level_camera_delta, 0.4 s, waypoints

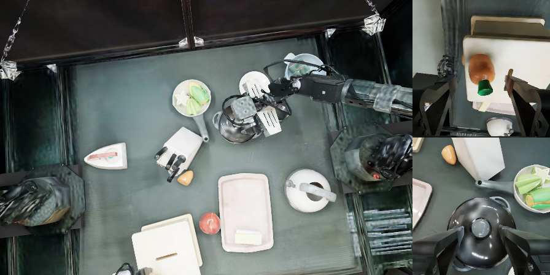R 93 736 149, -52 82 -22, -38 1 93, 51. L -129 670 -263, 36 93 7, -28 4 96, 62. Camera 820, -1 99 14, 100 1 0

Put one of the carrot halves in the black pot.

R498495499501500502499 L500511500502500502500
